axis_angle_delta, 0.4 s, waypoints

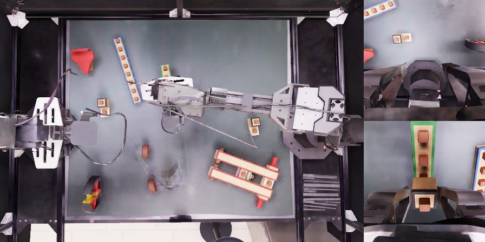R 152 40 99, 26 4 -97, -14 99 0, 30. L 0 280 261, 0 0 -100, -100 0 0, 54. Camera 0 -1 846, 4 -1 -100, -1 -100 1

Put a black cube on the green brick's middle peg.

right position: 0.0 -0.2 -0.5; rotation: -0.75 0.34 -0.56 0.5; gripper: 0.0
left position: 0.1 0.0 0.0; rotation: -0.15 0.87 0.47 0.3
